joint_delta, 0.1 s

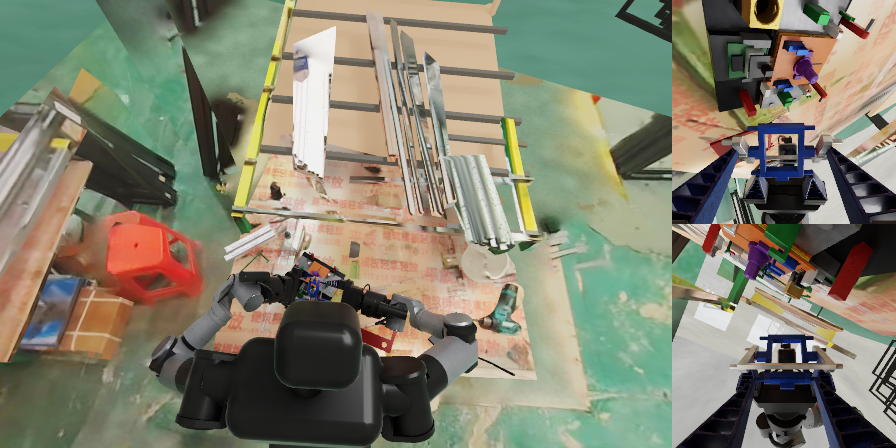R joints -41 -53 84 -86 -25 -39 80, 310 1 145, 28 94 -21, -87 16 -47, 59. L joints -12 41 -26 -119 58 59 -19, 322 51 134, 28 -61 -74, 88 -15 45, 86. Camera 10 -49 1379, 42 1 -91, 5 -100 1

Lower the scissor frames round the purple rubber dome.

R503491501493500493503501 L500500500500500500500487
